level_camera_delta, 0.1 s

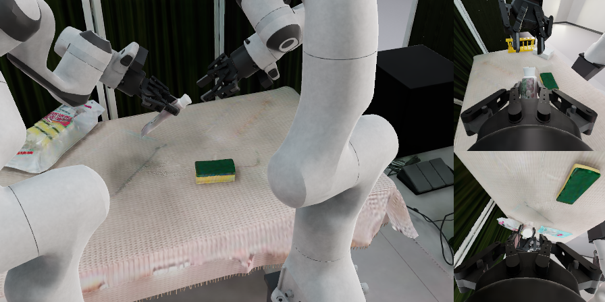R -52 624 1173, -80 60 -3, 21 23 -95, 50. L -139 676 1174, 82 58 0, 0 0 -100, 36. Camera 836, 0 57 82, 100 -1 0

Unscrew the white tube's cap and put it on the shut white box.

R493506502500500500501 L500500500500500500465
